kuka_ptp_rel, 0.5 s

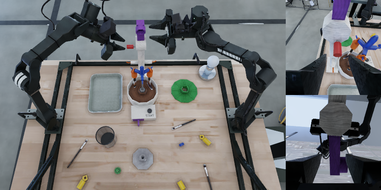R joints -48 103 85 17 -49 -5, 292 -28 368, -3 100 0, -100 -3 -8, 47. L joints 51 100 101 -48 38 34, 286 100 299, 4 -82 -57, -100 -5 0, 40. Camera -294 4 1020, 42 1 -91, 0 -100 -1

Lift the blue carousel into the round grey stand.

R: PTP_REL {A1 0.06, A2 -0.05, A3 0.00, A4 0.00, A5 0.00, A6 0.00}
R: GRIP(48.5)
L: PTP_REL {A1 -0.80, A2 -2.95, A3 -1.96, A4 1.45, A5 -1.31, A6 -1.71}
L: GRIP(40.2)
